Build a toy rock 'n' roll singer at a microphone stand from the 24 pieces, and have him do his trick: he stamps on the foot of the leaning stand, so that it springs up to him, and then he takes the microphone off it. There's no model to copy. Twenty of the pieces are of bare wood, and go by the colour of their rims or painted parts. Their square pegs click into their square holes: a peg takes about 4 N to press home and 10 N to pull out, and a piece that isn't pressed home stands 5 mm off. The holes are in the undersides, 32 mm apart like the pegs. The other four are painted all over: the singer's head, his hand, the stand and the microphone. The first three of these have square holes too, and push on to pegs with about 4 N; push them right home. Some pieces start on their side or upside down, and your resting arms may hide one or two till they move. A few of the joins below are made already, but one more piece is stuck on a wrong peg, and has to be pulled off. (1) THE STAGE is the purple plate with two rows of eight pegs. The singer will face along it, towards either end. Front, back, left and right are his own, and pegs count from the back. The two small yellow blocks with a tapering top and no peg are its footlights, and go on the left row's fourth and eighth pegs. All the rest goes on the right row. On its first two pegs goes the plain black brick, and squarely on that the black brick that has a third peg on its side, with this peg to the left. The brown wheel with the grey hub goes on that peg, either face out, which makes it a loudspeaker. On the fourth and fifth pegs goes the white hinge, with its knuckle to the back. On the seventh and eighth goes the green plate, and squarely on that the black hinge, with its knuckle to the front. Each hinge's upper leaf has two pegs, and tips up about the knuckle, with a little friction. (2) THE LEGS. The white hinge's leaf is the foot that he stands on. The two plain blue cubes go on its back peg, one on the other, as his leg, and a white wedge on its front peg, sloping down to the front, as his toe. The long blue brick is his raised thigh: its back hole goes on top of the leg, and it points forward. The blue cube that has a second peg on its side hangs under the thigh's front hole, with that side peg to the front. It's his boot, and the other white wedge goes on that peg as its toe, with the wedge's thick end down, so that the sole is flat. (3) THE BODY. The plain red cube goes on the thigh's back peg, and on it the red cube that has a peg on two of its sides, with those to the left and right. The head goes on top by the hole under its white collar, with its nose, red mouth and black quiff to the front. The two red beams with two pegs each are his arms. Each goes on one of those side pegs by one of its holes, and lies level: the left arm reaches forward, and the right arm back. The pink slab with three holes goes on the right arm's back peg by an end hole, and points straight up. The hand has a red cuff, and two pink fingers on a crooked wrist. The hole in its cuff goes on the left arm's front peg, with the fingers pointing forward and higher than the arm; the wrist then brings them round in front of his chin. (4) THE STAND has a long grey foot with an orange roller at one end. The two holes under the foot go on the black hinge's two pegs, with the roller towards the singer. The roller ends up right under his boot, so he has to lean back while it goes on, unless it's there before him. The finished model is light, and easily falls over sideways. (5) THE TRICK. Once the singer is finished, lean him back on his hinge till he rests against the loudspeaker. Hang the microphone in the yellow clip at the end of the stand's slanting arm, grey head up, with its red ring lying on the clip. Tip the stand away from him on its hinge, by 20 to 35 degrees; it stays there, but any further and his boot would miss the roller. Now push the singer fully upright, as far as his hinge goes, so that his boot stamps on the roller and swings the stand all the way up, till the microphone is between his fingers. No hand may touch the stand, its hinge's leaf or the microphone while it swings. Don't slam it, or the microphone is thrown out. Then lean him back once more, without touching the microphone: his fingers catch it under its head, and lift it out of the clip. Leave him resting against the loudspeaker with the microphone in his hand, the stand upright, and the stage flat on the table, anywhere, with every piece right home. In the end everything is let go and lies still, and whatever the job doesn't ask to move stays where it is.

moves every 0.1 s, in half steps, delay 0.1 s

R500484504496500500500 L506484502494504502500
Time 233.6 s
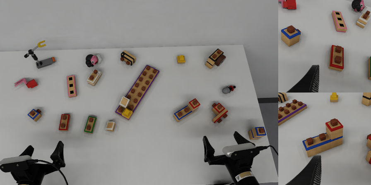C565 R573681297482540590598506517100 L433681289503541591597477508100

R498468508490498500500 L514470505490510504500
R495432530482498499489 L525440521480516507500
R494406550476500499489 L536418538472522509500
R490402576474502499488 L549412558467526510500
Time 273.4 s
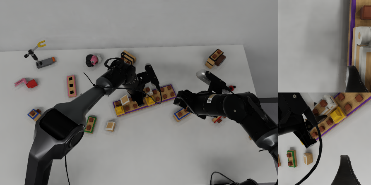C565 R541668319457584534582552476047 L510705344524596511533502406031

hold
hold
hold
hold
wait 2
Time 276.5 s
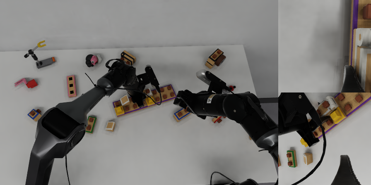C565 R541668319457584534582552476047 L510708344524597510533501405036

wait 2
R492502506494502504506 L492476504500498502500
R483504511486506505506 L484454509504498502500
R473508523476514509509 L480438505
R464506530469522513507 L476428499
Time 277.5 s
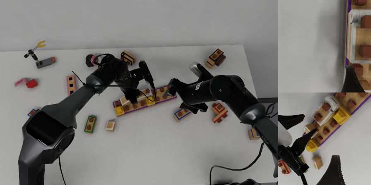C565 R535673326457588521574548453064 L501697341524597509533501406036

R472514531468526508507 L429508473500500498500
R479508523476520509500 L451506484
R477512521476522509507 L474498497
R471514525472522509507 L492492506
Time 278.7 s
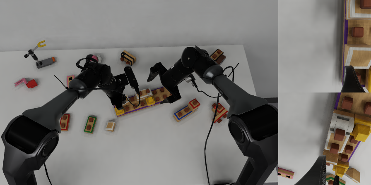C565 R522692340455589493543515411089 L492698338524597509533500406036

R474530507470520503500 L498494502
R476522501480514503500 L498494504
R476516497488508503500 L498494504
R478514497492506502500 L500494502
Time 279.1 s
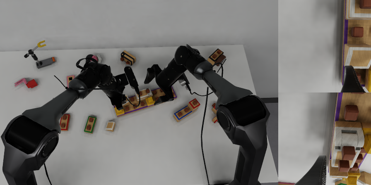C565 R519699341454588485536503407089 L492698338524597509533500406036

R480510499494506502500 L500494502
R482506503496506504500 L500494502
R484504503496506504500 L500496502
R484504503496506504500 L500496502
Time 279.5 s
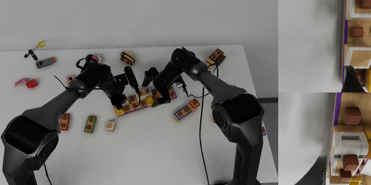C565 R517703340455588483535500406089 L492698338525597509533500406036

R484504503498506504500 L498496502
R484502503498506504500 L498496502
R486496503498506502500
R490494502
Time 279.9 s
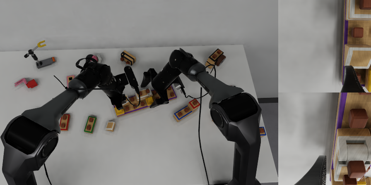C565 R516705341454587483534500406089 L492698338525596509533501406036

R492490502
R494490502
R494490502
R494490504
R494490504
R494488504
R494488504
R494490502
R494490502
R494490502
R494490502
R484504499500502504500
R478514497
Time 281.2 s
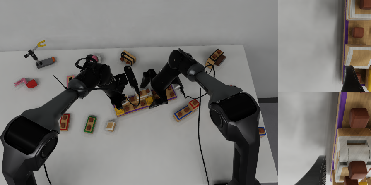C565 R515705340454587483533499406089 L492697338525596510533501406036

R476520495
R478520493
R482518493
R484516491
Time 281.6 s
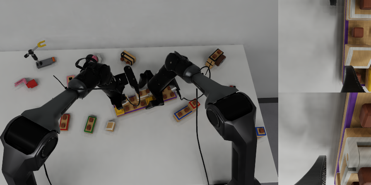C565 R512708341453587484533501405089 L492697338525596510533501406036

R486516491
R486514491498502504500
R488512493
R492508494
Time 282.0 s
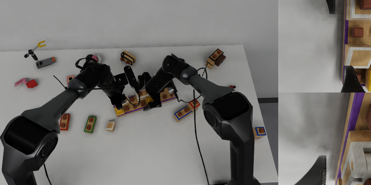C565 R510711340452587485532501405089 L492697338525596510533501406036

R494504494
R498504494
R502506494498498498500
R502504494
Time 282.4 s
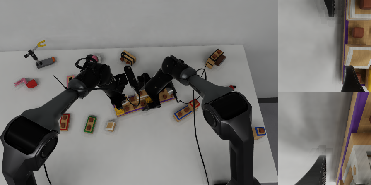C565 R509712340452586485532501405089 L492697338525596510533501406036

R500502494
R500500494
R500500494
R502500496
R502500496
R502500496
R502500496
R502500496
R502500496
R502500496
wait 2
R502500496498500500462
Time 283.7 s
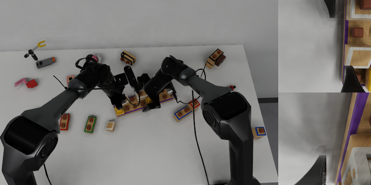C565 R509712340453587484533501405089 L492697338525596510533501406036

R500500496498500500462
R500500498498500500477
R500500500500500500490
R500498500500500500489
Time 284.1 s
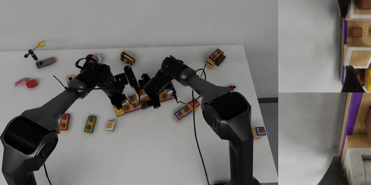C565 R509712339453587484533500406063 L492698338525596509533501406036

R500500500500500500489
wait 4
L508524498498502502500
L514542499
L516554499496502502500
L514544499
L512542497
L512538499
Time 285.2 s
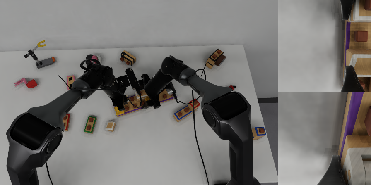C565 R509712339453587484533500406063 L493703338524597508533500406036

L512538499
L512536499
L512532497500502502500
L508526496
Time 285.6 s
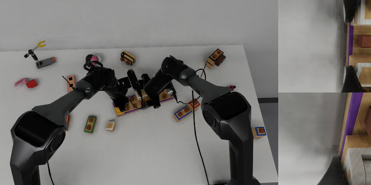C565 R509712339453587484533500406063 L494707339524597508533500405036

L506520496
L502506500502500500500
L498496504504498500500
hold
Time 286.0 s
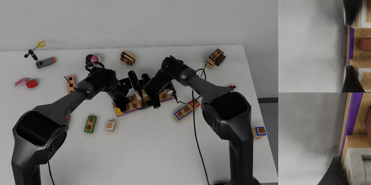C565 R509712339453587484533500406063 L495708339524597508533500405036

hold
hold
L498504500
hold
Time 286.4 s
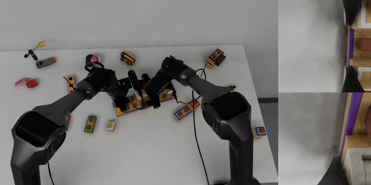C565 R509712339453587484533500406063 L495707339525596509533501405036

hold
hold
hold
L502502500500500500484
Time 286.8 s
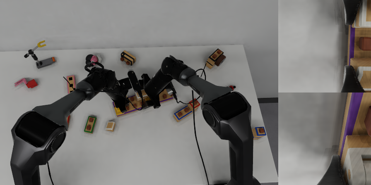C565 R509712339453587484533500406063 L495707339524596510533501406036

L502500500500500500484
L502500500500500500489
L502502500500500500490
L502500500500500500490
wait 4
R504512494498500498490 L500490502
R510526490494500496490 L498480504502500502490
R515540483492498492490 L507458514508498496490
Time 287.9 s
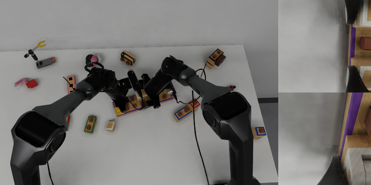C565 R509712339453587484533500406063 L494707339524596510533501406031

R519556477488498489490 L519434527517496489490
R523566473487498487490 L520420535521498485490
R528576467485498485490 L522406537523498483490
R528576467485498485490 L522400541525498483490
